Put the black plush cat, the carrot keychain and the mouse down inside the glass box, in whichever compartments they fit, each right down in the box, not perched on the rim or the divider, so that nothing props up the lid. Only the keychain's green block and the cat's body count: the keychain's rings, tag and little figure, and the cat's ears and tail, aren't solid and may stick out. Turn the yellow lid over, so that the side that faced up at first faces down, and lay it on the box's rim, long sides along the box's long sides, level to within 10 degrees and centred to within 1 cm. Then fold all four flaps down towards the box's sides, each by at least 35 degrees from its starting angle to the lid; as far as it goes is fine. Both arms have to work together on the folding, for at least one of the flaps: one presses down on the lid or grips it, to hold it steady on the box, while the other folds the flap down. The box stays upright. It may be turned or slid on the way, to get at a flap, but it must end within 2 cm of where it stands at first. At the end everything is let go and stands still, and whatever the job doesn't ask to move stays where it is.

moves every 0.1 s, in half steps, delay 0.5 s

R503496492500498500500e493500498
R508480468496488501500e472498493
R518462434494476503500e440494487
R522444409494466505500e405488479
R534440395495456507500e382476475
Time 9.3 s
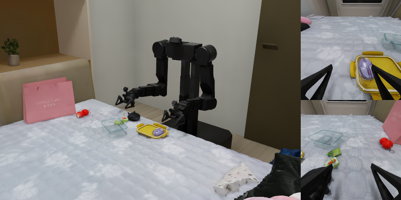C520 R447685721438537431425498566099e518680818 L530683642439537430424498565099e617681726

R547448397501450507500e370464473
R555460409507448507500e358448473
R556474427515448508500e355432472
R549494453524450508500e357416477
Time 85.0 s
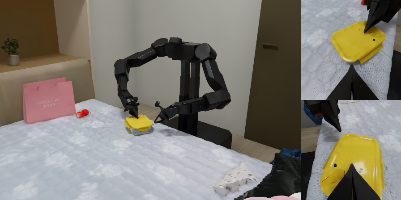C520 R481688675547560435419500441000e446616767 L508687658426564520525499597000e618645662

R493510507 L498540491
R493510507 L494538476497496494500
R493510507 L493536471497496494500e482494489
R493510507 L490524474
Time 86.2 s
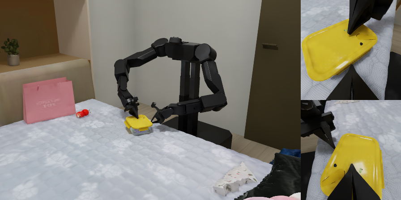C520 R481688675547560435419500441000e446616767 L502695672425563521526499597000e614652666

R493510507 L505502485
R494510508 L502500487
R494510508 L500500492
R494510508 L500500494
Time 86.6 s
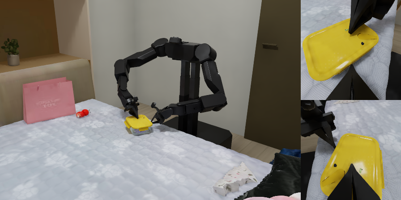C520 R481688674547560435419500441000e446616767 L502695671425563520526499597000e614652666

R495510507 L502500496
R494510508
R494510508
R494504508 L513496502
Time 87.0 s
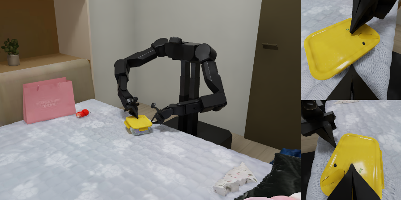C520 R481688674547560435419499441000e446616767 L502695670425564520525500597000e614652666

R494500508 L527492508
R498492507 L542476516
R500484506 L546460526
R498478507 L524430527
R497470506 L505406520
R490462509 L462424503498504507500
R488450511 L427450480497504508500
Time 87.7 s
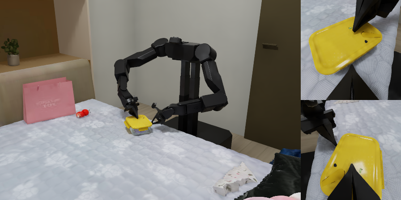C520 R481688674547560435419499441000e446616767 L503695668426564518524501597000e615651665

R483452523 L408488470
R483454532493500498500 L405512476
R481464539493500498500 L434538487
R484470545494498497500 L461550490
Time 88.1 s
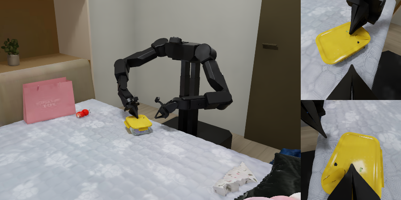C520 R481688676546563437419500441000e445615768 L509684670427566518524499597000e620648664

R482476546 L487554501
R482478546494498500500 L497554508
R488478538 L498540518
R494480529 L498532521
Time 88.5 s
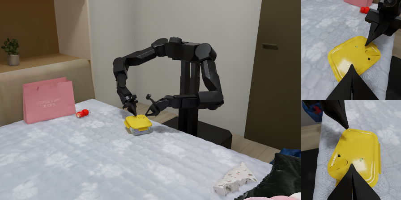C520 R477687683545564437418501443000e442613775 L492679663424563518524502597000e606647661

R504478513494496497500 L499522523
R506476500494498497500 L502518523
R506476495 L500514524
R506476495 L502512523e497500500
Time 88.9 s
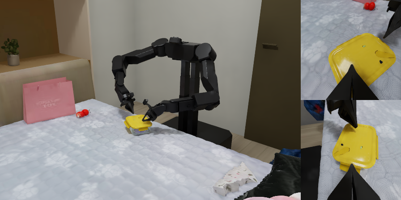C520 R472686692544564437418500443000e440611783 L489686660424564516523502597000e601648661

R506476495 L499512523e497500500
R505474493 L502512520
R500478494 L502508514
R497484494 L504508513
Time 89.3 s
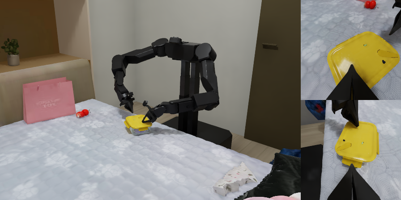C520 R472687696545563437418501443000e439611786 L488688659425564516523502597000e600648661

R496486493 L504508513
R497488494 L504510510
R499490496 L504510507
R499496499 L504508507
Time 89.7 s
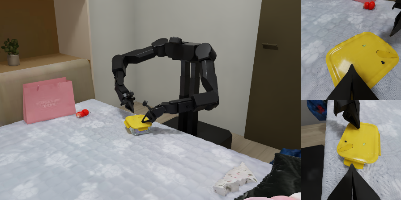C520 R473686696546563437419501442000e439611787 L488689661424563517523501597000e600648661

L503508506
L503508506
L503508503
L504508504
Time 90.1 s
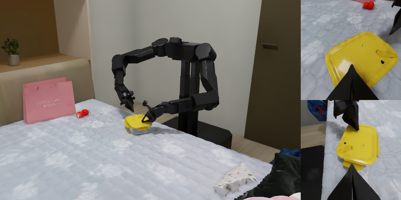C520 R473685695546562436419500442000e439610787 L488689661424563518524502597000e600648661

L503508503
L503508503
L503508503
L503508503
L503508503
L503508503
R499514501 L503508503
R498528504 L503508503
R500542506 L503506503
R501554507 L503508503
R508554503 L503508503
R516548499506498500500 L503508503
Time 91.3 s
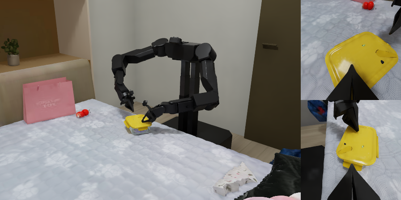C520 R473684695546562436419500442000e439610787 L488689662424563518524502597000e600648661

R517542495 L503508503
R517540492 L503508503
R514534492 L503508503
R514530495 L503508503
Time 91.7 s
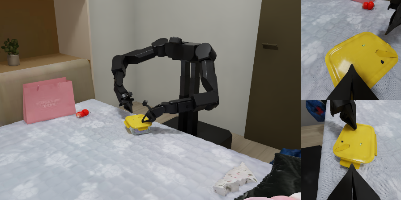C520 R470688695545560434418499443000e439612787 L488689662424563518524502597000e600648661

R516528496 L503508503
R517528498 L503508503
R518526499 L504508504
R520524501 L504508504
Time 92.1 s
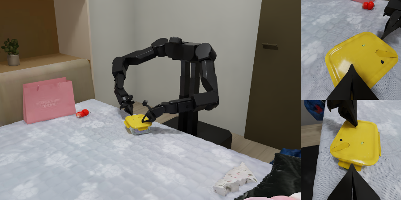C520 R471692693545560435418499442000e441614784 L488689662424563518524502597000e600648661

R520522501 L504508504
R520522504 L504508504
R520520504 L504508504
R518518502 L504508504
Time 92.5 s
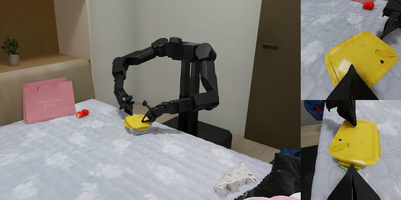C520 R471692693545560434418499443000e441615783 L488689662424563518524502597000e600648661

R518516502 L504508504
R518512502 L504508504
R518510502 L504508504
R517508501 L503508503
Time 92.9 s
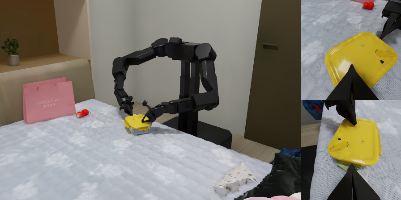C520 R471693692545561434418499443000e441615782 L488689662424563518524502597000e600648661

R510504499 L503508503
R506502500 L503508503
R506500500 L503508503
R506500500 L503508503
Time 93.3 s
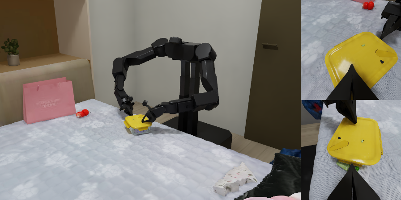C520 R471694692544561435418499443000e441616782 L488689662424563518524502597000e600648661

R506500500 L503506503
R506500500 L503508503
R506500500 L503508503
R506500500 L503508503
R506500500 L503508503
R506500500 L503508503
R506500500 L503508503
R501496513 L503508503
R496492525 L503506503
R476482524 L503506503
R452470519 L503508503
R414462489498506504500 L503506503
R391452461497508506500 L503506503
R385452437495510507500 L503506503
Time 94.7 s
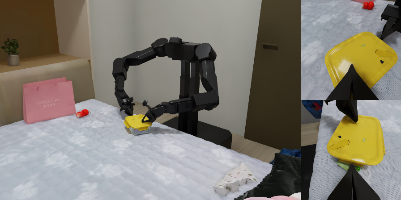C520 R472696693545562436418499442000e441616782 L488689662424563518524502597000e600648661

R406454427496510504500 L503506503
R437468422497508503500 L503508503
R451476423497508506500 L503506503
R468480421496508504500 L503508503
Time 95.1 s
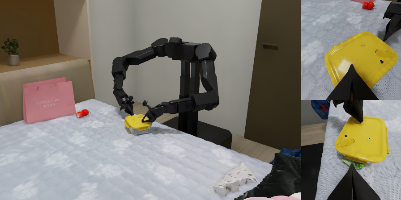C520 R470693696550562439422503438000e441614781 L488689662424563518524502597000e600648661

R485482419496508501500 L503506503
R486500443497506500500 L503506503
R479516468497506503500 L503506503
R469528496500508506500 L503508503
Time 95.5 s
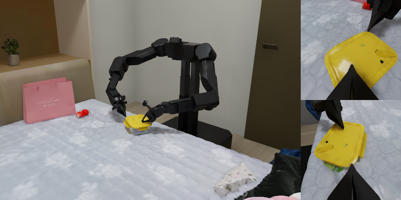C520 R459689683549562439421502439000e444611769 L488689662424563518524502597000e600648661

R475534512503508503500 L503508503
R489532521504506502500 L503508503
R501522518 L503508503
R502504514 L503508503
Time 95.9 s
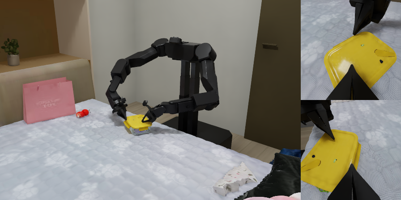C520 R462689668549560437421501439000e450613756 L488689662424563518524502597000e600648661

R507494513 L503506503
R507494513 L501506501
R502496511 L501506501
R500494508 L501508499
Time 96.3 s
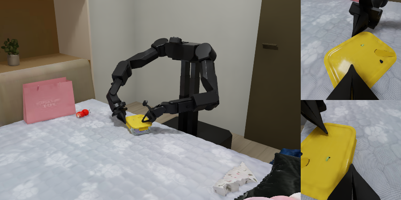C520 R461696668545562436419500442000e452616754 L488689662424563518524501597000e600648661

R498496510 L501506499
R498496510 L501506499
R498496510 L501506499
R501496504 L501506499
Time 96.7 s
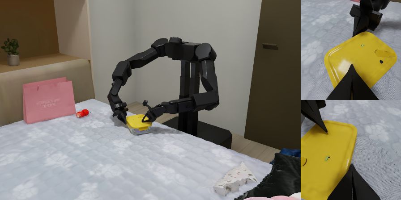C520 R461696669544563436418498442000e452616756 L488689662424563518525501597000e600648661

R501496504 L501506499
R499498501 L500506497
L500506497
L502506496
R494498500 L502506496
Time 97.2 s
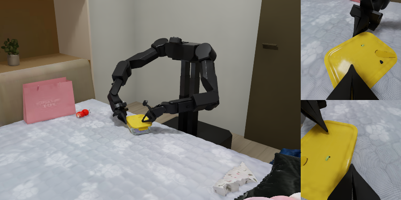C520 R462696670545563436419499442000e451616756 L488689662424563519525501597000e600648661

R497498500 L502506496
L502506496
L500506497
L502506496
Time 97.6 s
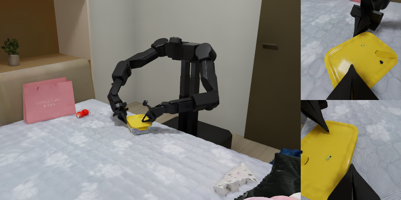C520 R462696671545562436419500442000e451616756 L488689663424563519525501597000e600648661

L500506497
R487494495 L502506496
R478492491 L502506496
R454486485 L500500494
R443480476498502507500 L500494494
R432452491498504510500 L500476494
R428422507500508511500 L499456493
R433408537498514507540 L522450515498476510540
R442416558497522506540 L545446535495452521540
R466446588499530501540 L571452571497450527540
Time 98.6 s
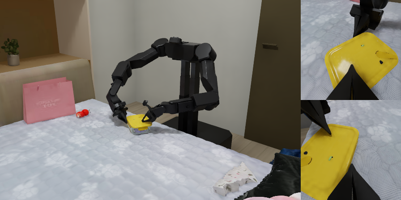C520 R462695670550560437420504440000e452616756 L488689663424563519525501597000e601648661

R481466601500538500540 L566450575497448530540
R495478610500538497540 L550472563496456528538
R499488612500538497540 L532492552500464527523
R495486607501540499528 L504512516501478518508
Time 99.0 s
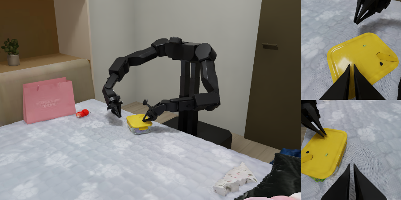C520 R450683674541563434415500447019e446609764 L492688664424565508510500600019e605651665

R490480607501542499514 L488524490498492510500
R491482587500534500500e510496597 L485522465496494504500e485498489
R496488569500524500500e511498574 L489522464497494503500e486496485
R497492532500512500500 L487496468494496505500
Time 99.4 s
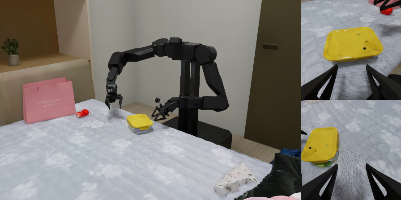C520 R441678693518564425403499477079e438605793 L507691679420555478475502597075e623665684

R501492507 L489482464494494505500
R490494498 L487472465494496505500
R487496498 L487472465494496505500
R487496498 L486470464494496508500
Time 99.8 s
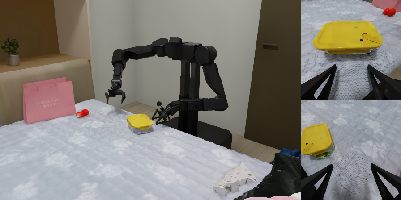C520 R438676714496565424400500505099e438604815 L508699683418552475470499595079e624669692

R487496498 L487472465495496507500
R490498501 L493480474496496504500
R492498500 L495486483
R496496498 L498492491
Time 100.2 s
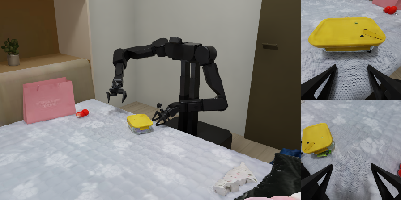C520 R439675716495565424400501508099e439604819 L508701683419553475470499595079e623669692

R496496498 L499494493
R496496498 L499494496
L499496499
hold
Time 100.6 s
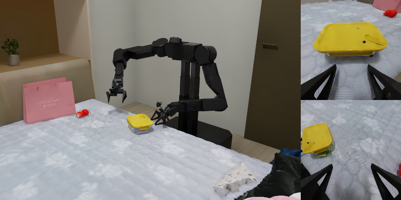C520 R439675716495565424400501508099e439604819 L506698681418550474469499595079e622669691

hold
hold
hold
L486500497500496500500
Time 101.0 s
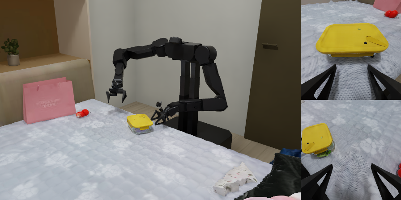C520 R439675716494565424400500508099e439603819 L506698680418550473469500595079e622669690

L473500495500494500500
L462500497
L463504496503502500500
L458508487501506499500
L449510479501510499500
L434508479501508499500
L430506477501506499500
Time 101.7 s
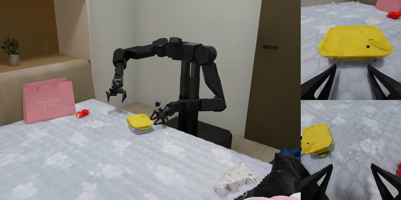C520 R439675716494565424400500508099e439603819 L503696678418549470466501594079e619669690

L427508485
L428510487501500499500
L428510493503496497500
L427510497503494497500
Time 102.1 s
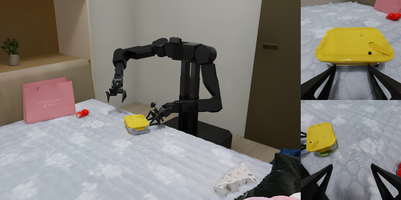C520 R439675716494565424400500508099e439603819 L495696674417549474470501595079e611669687

L425510498501490499500
L427510497501488499500
L431510501501486499500
L438508500500484497500
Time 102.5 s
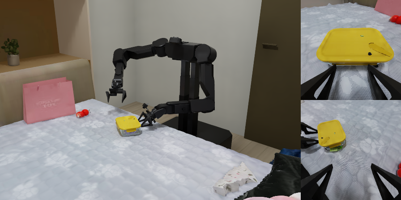C520 R439675716494565424400500508099e439603819 L481696668417549474471501596079e598668684

L453510505503488497500
L466510504501494499500
L486510502e480492499
L497508503
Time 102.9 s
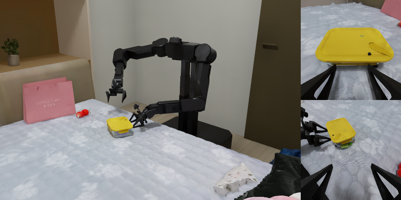C520 R439675716494565424400500508099e439603819 L467696666419549467462500593079e583667686

L498506504
L498506507
L498506507
L500506506
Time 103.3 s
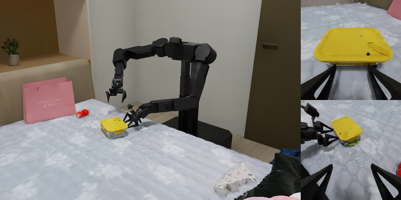C520 R439675716494565424400500508099e439603819 L459696665422549461455500589079e573666689

L500504503
L500504503
hold
hold
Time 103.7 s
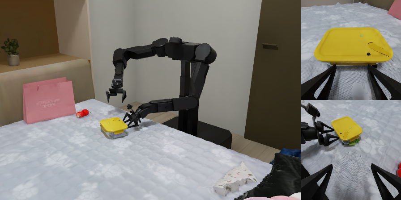C520 R439675716494565424400500508099e439603819 L458697665422549461455500589079e572666689

hold
hold
L519498509
L537496517
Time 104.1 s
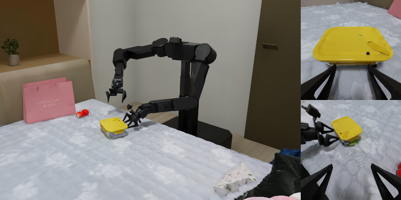C520 R439675716494565424400500508099e439603819 L458697666422549461455500589079e572665689

L569472510501512499520
L595460500502524493520
L606428462497530494512
L603412449499536496500
L599402442497538497500
L595396432494538497500
